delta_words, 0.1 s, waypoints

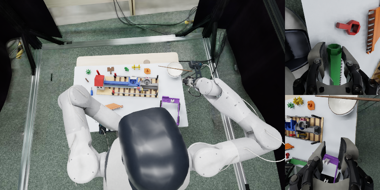R 263 1030 465, -33 78 54, 93 36 4, 27. L -171 1213 232, -30 90 31, -4 -33 94, 30. Camera 1235, 0 94 34, 100 0 0

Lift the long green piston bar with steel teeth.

R right 0 tipaway 0 open 1 L up 17 tipaway 0 close 30
